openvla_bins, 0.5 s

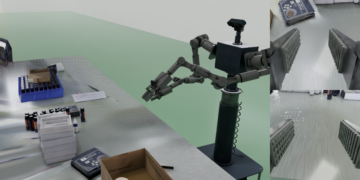R 123 67 2205, -84 42 -35, -49 -30 82, 56. L 67 50 1663, -69 72 -3, -36 -31 88, 37. Base. Camera 938, 0 -94 -34

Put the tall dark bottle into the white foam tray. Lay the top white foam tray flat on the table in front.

128 138 132 128 128 128 185 128 138 131 128 128 128 120 128 128 128
